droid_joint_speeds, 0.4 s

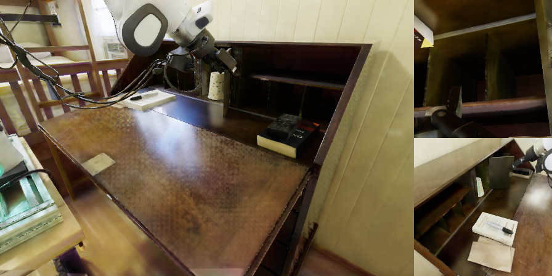R joints -40 18 13 -138 -5 205 -3, 603 -280 165, 69 -27 -67, 35 94 -2, 84. Camera 65 -675 283, 65 60 -47, 67 -74 -1

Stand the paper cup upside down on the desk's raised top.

[0.00, 0.00, -0.01, 0.00, -0.03, 0.00, 0.02, 0.00]
